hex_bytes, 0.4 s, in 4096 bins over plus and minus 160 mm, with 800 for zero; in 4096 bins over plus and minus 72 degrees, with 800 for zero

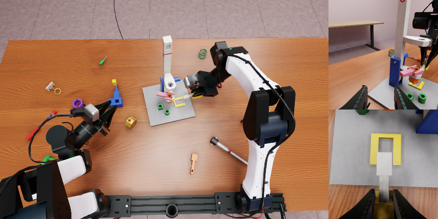R 131 721 365, -52 85 -11, -24 -1 97, 18. L -178 605 257, 64 1 77, 77 -1 -64, 27. Camera 795, 1 93 38, 100 -1 0

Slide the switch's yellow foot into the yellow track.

8017E390A80B7FC806FFF800800800800800800B62
